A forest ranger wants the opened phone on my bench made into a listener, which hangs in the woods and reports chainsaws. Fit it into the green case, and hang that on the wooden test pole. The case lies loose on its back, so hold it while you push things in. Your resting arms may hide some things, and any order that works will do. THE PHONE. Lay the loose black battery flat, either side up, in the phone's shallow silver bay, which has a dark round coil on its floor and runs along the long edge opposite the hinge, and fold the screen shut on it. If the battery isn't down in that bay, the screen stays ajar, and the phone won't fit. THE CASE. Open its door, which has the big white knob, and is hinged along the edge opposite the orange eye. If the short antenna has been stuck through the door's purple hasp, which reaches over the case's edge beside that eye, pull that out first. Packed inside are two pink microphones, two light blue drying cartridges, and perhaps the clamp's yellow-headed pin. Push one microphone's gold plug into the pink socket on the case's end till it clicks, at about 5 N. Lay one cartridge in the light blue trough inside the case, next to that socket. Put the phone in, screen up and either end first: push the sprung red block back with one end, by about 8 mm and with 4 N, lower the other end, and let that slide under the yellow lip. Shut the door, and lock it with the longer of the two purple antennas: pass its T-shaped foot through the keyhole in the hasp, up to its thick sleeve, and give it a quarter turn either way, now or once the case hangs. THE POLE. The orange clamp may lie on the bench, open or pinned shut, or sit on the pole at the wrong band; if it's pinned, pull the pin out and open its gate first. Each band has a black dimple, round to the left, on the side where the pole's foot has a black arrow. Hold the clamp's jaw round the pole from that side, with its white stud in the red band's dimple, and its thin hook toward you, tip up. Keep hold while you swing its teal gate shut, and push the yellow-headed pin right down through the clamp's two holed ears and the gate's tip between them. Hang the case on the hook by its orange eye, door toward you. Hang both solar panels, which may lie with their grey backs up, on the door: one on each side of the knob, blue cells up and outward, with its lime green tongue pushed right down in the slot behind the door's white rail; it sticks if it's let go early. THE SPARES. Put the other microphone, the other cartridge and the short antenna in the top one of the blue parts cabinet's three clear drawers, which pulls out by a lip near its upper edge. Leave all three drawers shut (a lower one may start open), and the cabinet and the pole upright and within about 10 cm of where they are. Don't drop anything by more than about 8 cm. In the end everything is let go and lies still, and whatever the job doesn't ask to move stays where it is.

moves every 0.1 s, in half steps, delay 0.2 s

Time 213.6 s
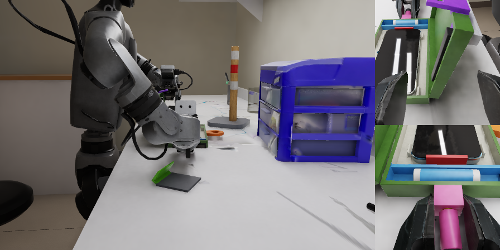C512 R499548419502541591600499499022e468497366 L482528471498532405400500502056e443490524

L499502504
L499502504
hold
hold
hold
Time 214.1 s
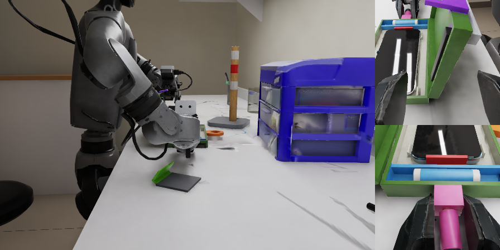C512 R499548419502541591600499499022e468497366 L482529472498532405400500502056e443491524

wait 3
L501502493
L499502486
L499504480
L494504476
L494504476
